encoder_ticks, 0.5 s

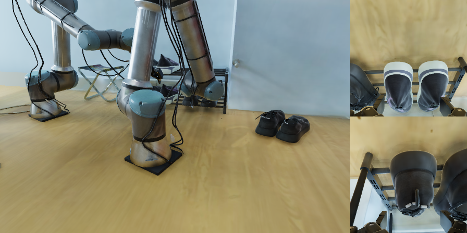R joints 65 -75 143 -201 -58 -29, 557 -345 128, 76 23 -61, -29 96 0, 83. L joints 7 -76 104 -109 -51 -104, 361 -94 179, 61 20 -77, -30 95 1, 87. Camera -482 -831 426, 76 53 -38, 57 -82 -1
2783,1190,3675,-243,1392,1717,83,2125,1186,3228,808,1472,868,87

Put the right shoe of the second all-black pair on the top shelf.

2743,1071,3717,-145,1394,1714,88,2125,1186,3228,808,1472,868,88
